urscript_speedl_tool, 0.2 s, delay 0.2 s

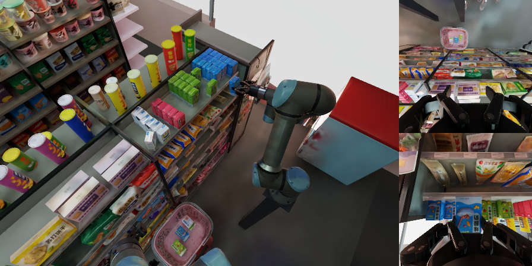R 233 964 959, -75 28 60, -62 -1 -78, 62. L -240 741 55, -38 88 29, -61 0 -79, 88. Camera 1055, 0 85 53, 100 0 0

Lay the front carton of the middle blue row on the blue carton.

speedl(in_tool([0.157, 0.221, 0.039, 0.00, 0.44, 0.01]), a=5) # right
rq_move(124) # right
speedl(in_tool([0.000, 0.000, 0.000, 0.00, 0.00, 0.00]), a=5) # left
rq_move(0) # left
